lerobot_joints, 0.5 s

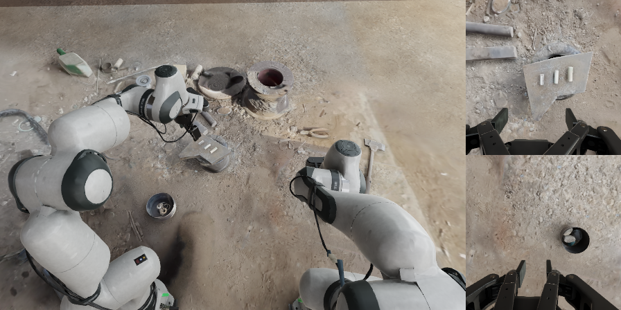R joints -8 -27 9 -164 8 135 -6, 333 -300 172, -3 3 -100, 0 -100 -3, 36. L joints 38 19 -51 -114 15 128 26, 602 198 224, 6 -6 -100, -72 -69 0, 89. Camera -95 -26 1170, 53 4 -85, 4 -100 -2
{"right_j1.pos": -8.1, "right_j2.pos": -26.8, "right_j3.pos": 9.1, "right_j4.pos": -163.6, "right_j5.pos": 7.7, "right_j6.pos": 134.9, "right_j7.pos": -6.1, "right_grip.pos": 41, "left_j1.pos": 38.2, "left_j2.pos": 18.8, "left_j3.pos": -50.8, "left_j4.pos": -113.7, "left_j5.pos": 15.4, "left_j6.pos": 128.4, "left_j7.pos": 25.8, "left_grip.pos": 100}

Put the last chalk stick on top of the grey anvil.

{"done": true}
